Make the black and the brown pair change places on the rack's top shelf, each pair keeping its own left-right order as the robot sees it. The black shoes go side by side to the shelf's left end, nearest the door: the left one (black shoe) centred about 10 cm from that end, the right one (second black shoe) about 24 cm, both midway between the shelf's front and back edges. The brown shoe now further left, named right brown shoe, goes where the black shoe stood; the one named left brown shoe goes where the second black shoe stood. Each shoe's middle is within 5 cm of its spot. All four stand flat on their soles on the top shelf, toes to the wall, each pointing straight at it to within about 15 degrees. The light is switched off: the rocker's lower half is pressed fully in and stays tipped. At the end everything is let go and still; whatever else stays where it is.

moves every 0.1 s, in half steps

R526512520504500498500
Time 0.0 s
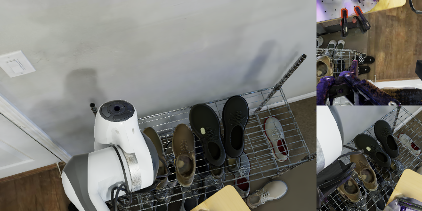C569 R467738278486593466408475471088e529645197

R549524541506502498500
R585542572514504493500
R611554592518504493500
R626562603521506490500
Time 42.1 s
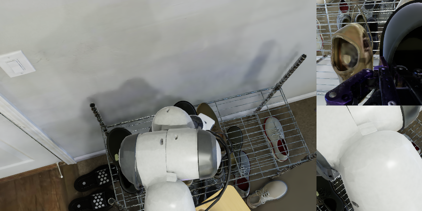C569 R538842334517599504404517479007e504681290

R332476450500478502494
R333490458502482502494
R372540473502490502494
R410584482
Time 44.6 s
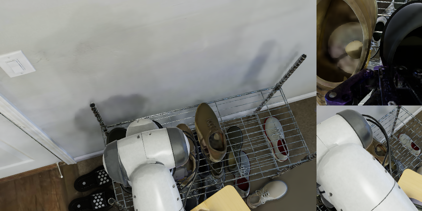C569 R511876325515599506406516470007e493711299

R500500500500500500528
R500500500500500500528
R500500500500500500526
R500500496500500500516
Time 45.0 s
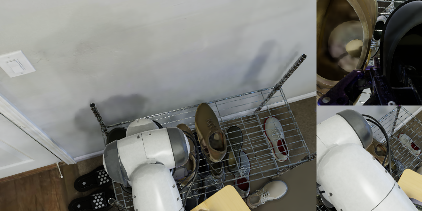C569 R511876325515599506406516470032e493711299

R500500496500500498506
R500500496
R497476484
R494454470
R488406469
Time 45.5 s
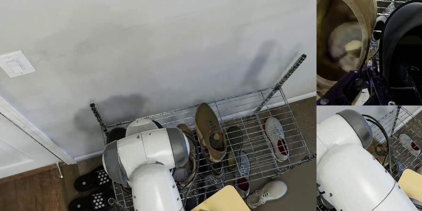C569 R511875324515599507406517470035e492708298

R480364469
R502332476496514502505
R530314478496526504505
R593354477493544509500
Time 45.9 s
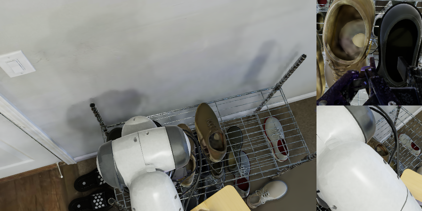C569 R511857324515599508404516476040e494693294

R639400478491554511500
R656446473491552511500
R656476471491546511500
R598490473493528509500
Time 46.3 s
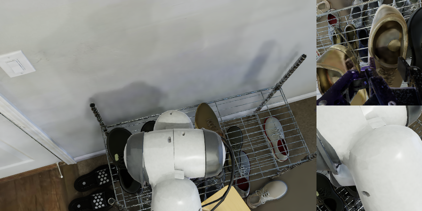C569 R535849322513599502401513502040e510683292

R541494483494512506500
R496492494496502506500
R476492502496498506500
R478492502496498504500
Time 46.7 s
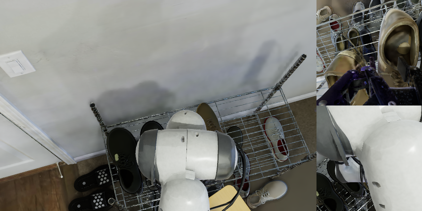C569 R538849321511599501401511505040e515683292

R488490499
R494490500
R498490500
R502492498
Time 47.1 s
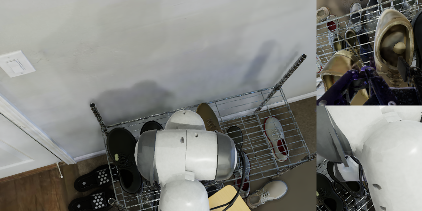C569 R536848321509600500401509505040e515682291

R504496496
R506498494
R506500494
R504500494
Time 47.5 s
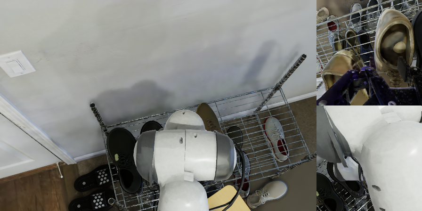C569 R537848321510600500401510505040e514681291

R502500496
R502500496
hold
hold
